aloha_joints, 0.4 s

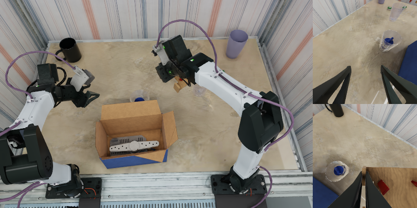R joints 36 102 88 -35 2 -3, 404 -34 208, 57 35 -74, 58 -81 7, 7. L joints 9 81 53 -30 42 47, 343 245 155, 49 -59 -65, -77 -64 0, 60. Camera -169 -2 936, 50 0 -87, -2 -100 -1
[0.151, 1.420, 0.928, -0.532, 0.733, 0.814, 0.66, 0.621, 1.774, 1.542, -0.610, 0.043, -0.052, 0.08]

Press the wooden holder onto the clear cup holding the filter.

[0.151, 1.420, 0.928, -0.532, 0.733, 0.814, 0.66, 0.689, 1.971, 1.894, -0.680, 0.127, 0.022, 0.00]
